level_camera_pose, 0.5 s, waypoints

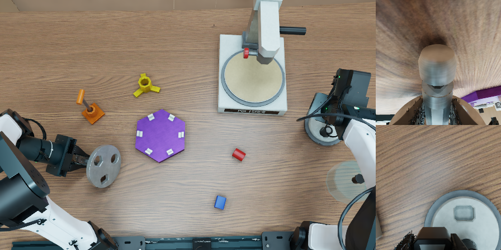R 374 806 334, 17 87 47, 93 1 -36, 25. L -273 869 201, 65 76 -2, 24 -18 95, 18. Camera 903, 1 94 33, 100 -1 0
R594702334517587547593501464025 L432717300565576498524482595018

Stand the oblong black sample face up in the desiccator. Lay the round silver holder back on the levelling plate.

R605712334518587546594499466000 L432717300565576498524482595000
